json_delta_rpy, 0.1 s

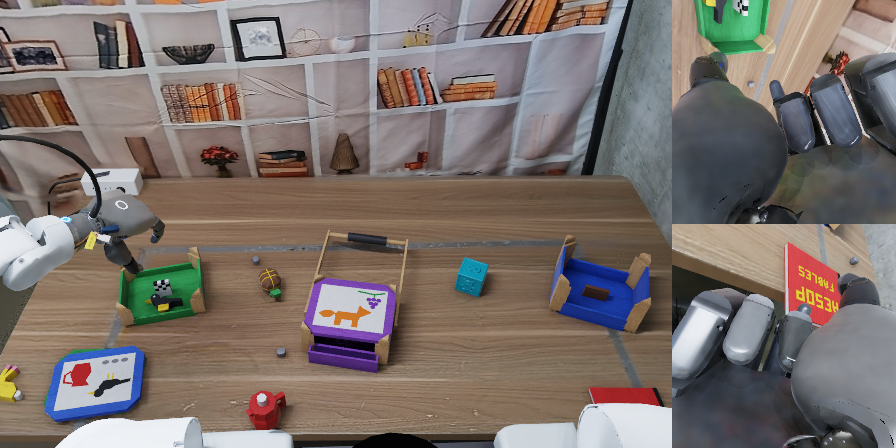R 229 -419 71, 92 -39 -3, 2 -1 100, 36, tips -62 -140 232, -60 -187 231, -28 -136 138, -7 -141 132, 7 -152 120. L 546 383 228, 29 21 -93, 93 -28 23, 51, tips -70 137 222, -70 199 222, -32 148 126, -15 158 120, 5 162 111. Camera -182 47 963, 73 -2 -68, -4 -100 -1

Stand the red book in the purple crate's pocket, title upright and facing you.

{"right": {"position": {"x": -4.2, "y": -8.1, "z": -6.0}, "rotation": {"roll": -0.2, "pitch": -0.3, "yaw": -2.8}, "grip": 0.40}, "left": {"grip": 0.55}}
